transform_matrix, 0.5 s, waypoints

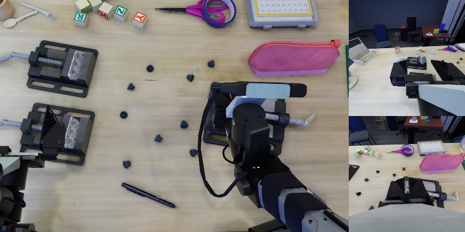R 348 -183 103, 90 3 -44, 2 -100 -3, 15. L 261 244 182, 100 -1 -5, -1 -100 -5, 97. Camera 8 -2 859, 33 -7 -94, -1 -100 7
right matrix: 0.436 0.021 0.900 0.348 -0.021 -0.999 0.034 -0.183 0.900 -0.033 -0.435 0.103; gripper: 0.015
left matrix: 0.045 -0.008 0.999 0.261 -0.052 -0.999 -0.006 0.244 0.998 -0.051 -0.045 0.182; gripper: 0.097

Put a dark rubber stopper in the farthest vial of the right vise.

right matrix: 0.354 0.002 0.935 0.351 -0.036 -0.999 0.016 -0.190 0.934 -0.039 -0.354 0.119; gripper: 0.010
left matrix: 0.044 -0.008 0.999 0.261 -0.052 -0.999 -0.006 0.244 0.998 -0.052 -0.045 0.182
